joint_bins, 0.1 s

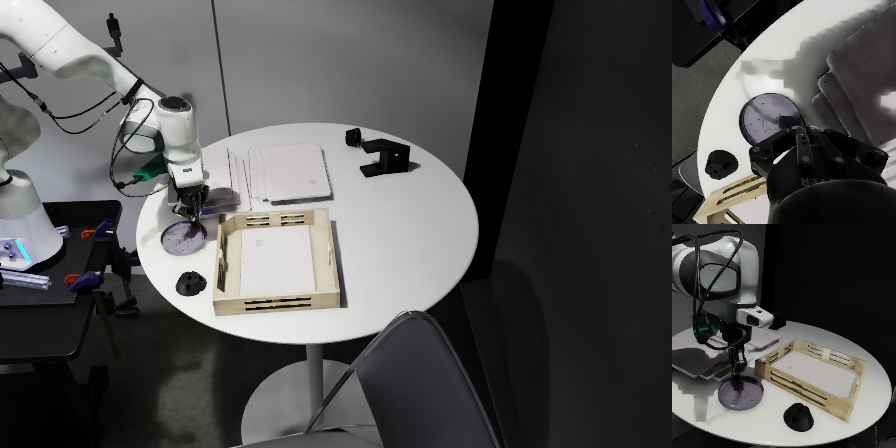R joints -26 1 22 -143 0 143 22, 463 -32 23, -2 0 -100, 43 90 -1, 4. Camera 828 -1202 1006, 0 76 -65, 100 0 0

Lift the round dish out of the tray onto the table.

128 129 128 128 128 129 128 0
